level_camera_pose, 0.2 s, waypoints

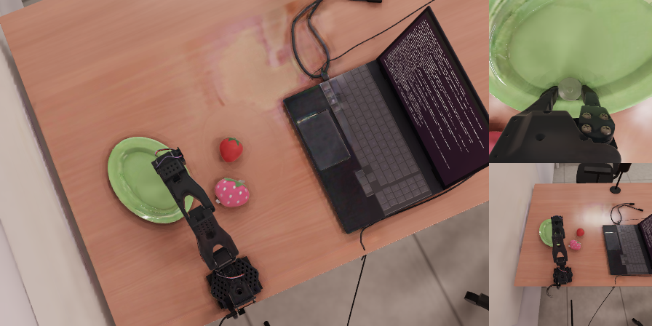R -163 1570 317, -1 100 1, -54 -1 84, 24. Camera 1587, 0 98 21, 100 0 0
R459892329499600501446499584024

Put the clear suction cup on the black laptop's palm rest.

R459890329501600498446502584020
